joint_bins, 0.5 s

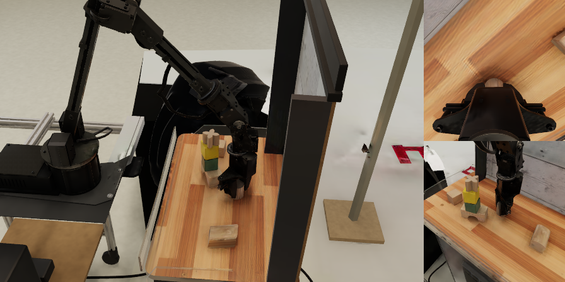R joints 4 20 27 0 41 45, 306 23 21, 1 -1 -100, -65 -76 0, 27. Camera 301 -599 613, -6 79 -61, 100 7 1

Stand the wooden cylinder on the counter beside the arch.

128 128 127 128 129 127 178
